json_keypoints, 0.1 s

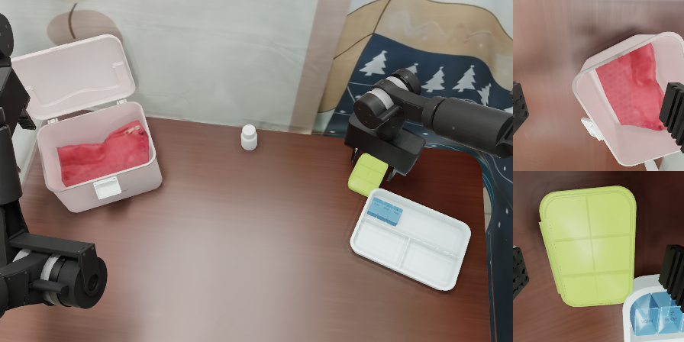R 624 -231 48, 1 -1 -100, -44 -90 1, 80. L 491 426 233, 2 1 -100, 100 -1 2, 80. Camera 70 -43 1045, 46 5 -89, 11 -99 0
{"right": {"points": [622.9, -229.3, 168.2, 645.5, -185.9, 47.8, 601.6, -275.6, 48.6]}, "left": {"points": [489.3, 425.0, 352.6, 541.1, 425.6, 233.4, 441.1, 426.5, 231.8]}}

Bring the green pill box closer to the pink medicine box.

{"right": {"points": [626.1, -226.5, 165.1, 646.0, -181.6, 44.7, 607.8, -274.0, 45.5]}, "left": {"points": [489.1, 425.4, 352.3, 540.9, 425.9, 233.1, 440.9, 426.7, 231.6]}}
